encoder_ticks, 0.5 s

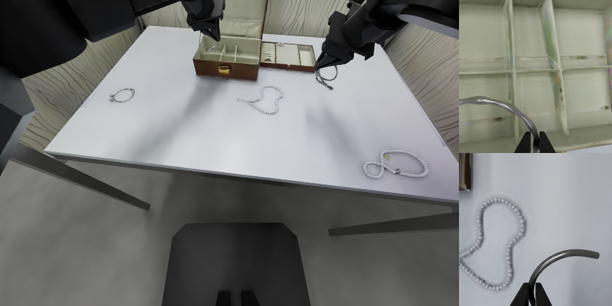R joints -87 46 82 -108 -113 -67 48, 610 -206 137, 42 19 -89, -12 -96 -26, 4. L joints 89 -14 -90 53 104 25 -58, 785 62 124, 37 -30 -88, -22 -95 23, 5. Torso joints 160. Base. Camera 218 25 361, 50 0 -86, 0 -100 0
1054,2577,2975,817,761,1281,2596,4,3064,1885,1025,2651,3235,2327,1390,5,160,0,0,2048

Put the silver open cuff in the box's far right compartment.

1054,2577,2975,817,761,1281,2596,0,3064,1885,1025,2651,3235,2327,1390,0,160,25,-5,2050
